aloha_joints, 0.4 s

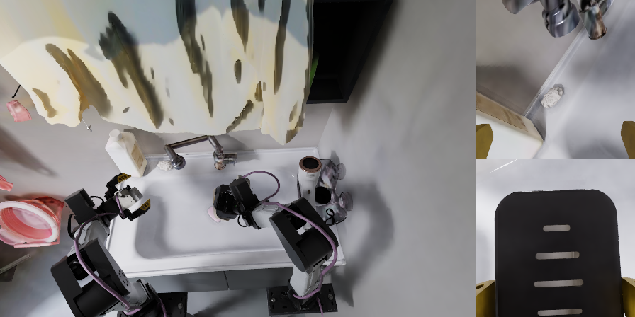R joints 30 101 40 11 -5 39, 335 -20 23, 51 40 -77, 1 -89 -46, 83. L joints 34 84 38 1 62 76, 340 283 150, 77 -55 -34, -64 -56 -53, 94. Camera -92 -38 985, 54 -2 -84, -5 -100 -1
[0.592, 1.466, 0.660, 0.009, 1.077, 1.332, 0.99, 0.522, 1.763, 0.702, 0.187, -0.095, 0.682, 0.88]

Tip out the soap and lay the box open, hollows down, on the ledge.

[0.593, 1.466, 0.662, 0.009, 1.076, 1.332, 1.00, 0.595, 1.679, 0.940, -0.455, 0.354, 0.510, 0.63]
